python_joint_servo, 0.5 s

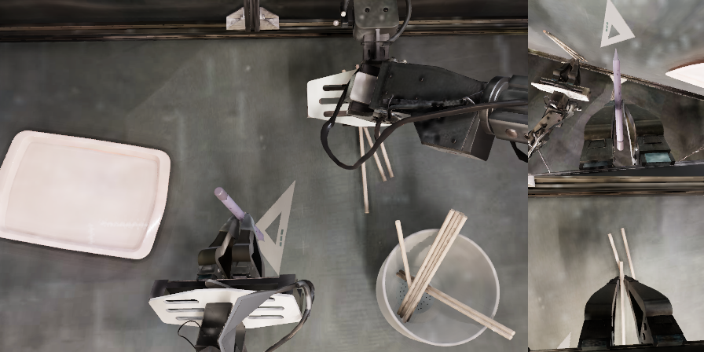R joints -33 19 18 -25 43 73, 291 -142 29, 34 -1 -94, 1 -100 2, 3. L joints -9 28 10 66 73 34, 119 12 109, 86 -14 -50, -2 95 -31, 8. Camera -7 -13 703, 29 0 -96, -1 -100 0
right.servo_j([-0.580, 0.340, 0.312, -0.432, 0.754, 1.282])
right.gripper.move(0.003)
left.servo_j([-0.163, 0.490, 0.180, 1.147, 1.271, 0.588])
left.gripper.move(0.008)

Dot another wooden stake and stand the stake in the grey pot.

right.servo_j([-0.395, 0.367, 0.219, -0.454, 0.909, 1.581])
right.gripper.move(0.000)
left.servo_j([-0.152, 0.543, 0.124, 1.151, 1.265, 0.599])
left.gripper.move(0.000)
